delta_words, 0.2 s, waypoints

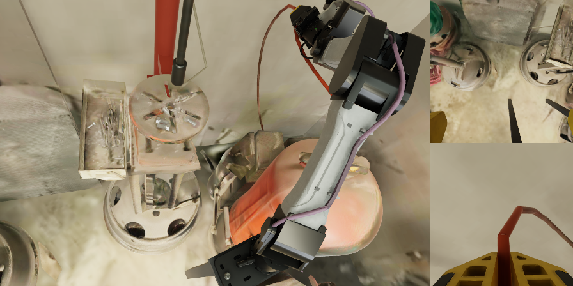R 339 471 684, -27 26 93, 75 66 3, 9. L -362 251 85, -21 88 42, 89 1 45, 94. Camera 567, 19 87 46, 98 -21 0

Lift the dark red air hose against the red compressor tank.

R left 25 up 33 near 7 tipaway 0 close 9 L right 0
